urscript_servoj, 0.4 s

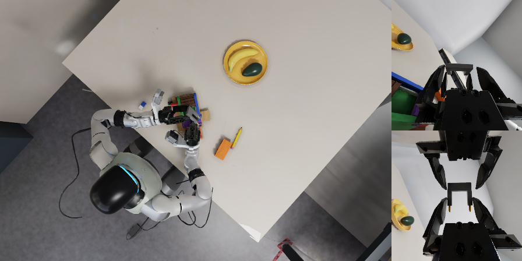R joints -49 -36 86 -2 -22 27 -66, 321 3 206, 59 53 61, -48 -37 79, 56. L joints -18 47 -34 -30 -99 -11 7, 323 33 226, 76 -61 22, -50 -35 79, 69. Camera 266 -65 1327, 3 3 -100, 71 -70 0
servoj([-0.8500, -0.6358, 1.4999, -0.0268, -0.3860, 0.4783, -1.1562]) # right
rq_move(83) # right
servoj([-0.3067, 0.8256, -0.5910, -0.5268, -1.7359, -0.1875, 0.1196]) # left
rq_move(40) # left

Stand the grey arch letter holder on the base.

servoj([-0.8500, -0.6355, 1.5000, -0.0258, -0.3865, 0.4810, -1.1631]) # right
rq_move(211) # right
servoj([-0.2979, 0.7797, -0.5522, -0.5056, -1.7169, -0.1365, 0.1335]) # left
rq_move(209) # left
